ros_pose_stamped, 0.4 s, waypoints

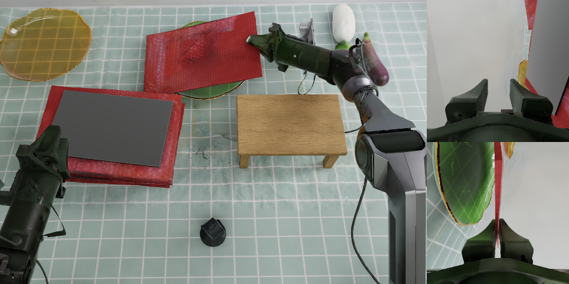R 610 -74 109, 54 81 -23, 2 27 96, 3. L 289 284 234, 99 -7 -12, -12 0 -99, 30. Camera -8 1 813, 45 2 -89, 1 -100 -2
right_pose: {position: {x: 0.6103, y: -0.0744, z: 0.1086}, orientation: {x: 0.177, y: 0.765, z: 0.578, w: 0.221}}
right_gripper: {position: 0.0028}
left_pose: {position: {x: 0.2893, y: 0.2841, z: 0.2340}, orientation: {x: -0.513, y: 0.545, z: -0.488, w: 0.449}}
left_gripper: {position: 0.0303}

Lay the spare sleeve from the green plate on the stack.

right_pose: {position: {x: 0.6064, y: -0.0673, z: 0.1904}, orientation: {x: 0.212, y: 0.780, z: 0.527, w: 0.261}}
right_gripper: {position: 0.0000}
left_pose: {position: {x: 0.2893, y: 0.2842, z: 0.2340}, orientation: {x: -0.513, y: 0.545, z: -0.488, w: 0.450}}
left_gripper: {position: 0.0307}
